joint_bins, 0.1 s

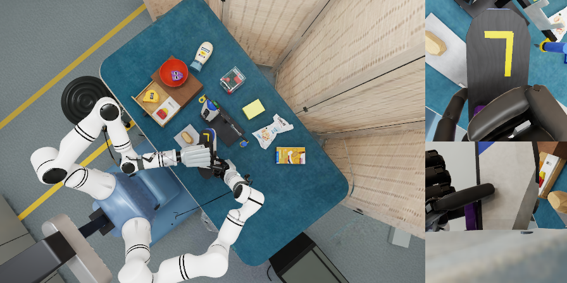R joints 73 -76 57 -45 112 83 -109, 389 -78 240, -28 95 -13, 28 -5 -96, 61, tips -32 65 139, -36 139 137, -30 80 72, -46 83 66, -64 89 60. L joints -82 -89 -26 -119 17 82 96, 409 -38 255, 23 -16 -96, 68 -68 28, 68, tips 36 60 138, 39 142 136, 32 81 71, 49 85 65, 65 90 57. Camera 438 -59 1235, 2 3 -100, 78 -63 -1

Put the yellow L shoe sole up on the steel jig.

128 128 128 128 128 128 128 63 128 128 128 128 128 128 128 128 128 128 128 128 128 128 128 128 128 128 128 128 128 128 59 128 128 128 128 128 128 128 128 128 128 128 128 128 128 128
